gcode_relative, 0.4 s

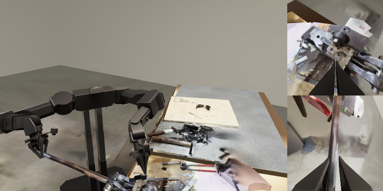R 515 -355 181, 55 12 -83, 77 -45 45, 22. L 786 52 144, 67 -10 -74, -12 -99 2, 2. Base. Camera 1504 -306 799, -84 41 -34, 44 90 0

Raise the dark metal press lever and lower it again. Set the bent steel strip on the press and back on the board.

T1 G91 G1 X-1.4 Y-1.1 Z-6.0 A1.0 B-0.8 C0.4 S0.0
T2 G91 G1 X13.1 Y-9.2 Z-4.4 A-0.1 B-1.4 C0.1 S0.0
M100 (base) 0.0 0.0 0.1
